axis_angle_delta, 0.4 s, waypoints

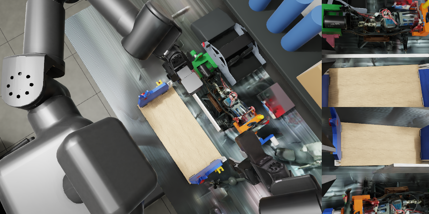R 354 -185 278, -1 29 -96, 100 2 0, 37. L 362 132 260, 19 -28 -94, -98 0 -19, 5. Camera 157 -29 1026, 10 16 -98, 84 -55 0

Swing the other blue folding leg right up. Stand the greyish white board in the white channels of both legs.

right position: 0.0 0.0 0.0; rotation: 0.92 0.05 -0.40 0.1; gripper: 3.6
left position: -0.1 -9.5 -1.1; rotation: 0.46 0.89 0.07 11.6; gripper: 0.0
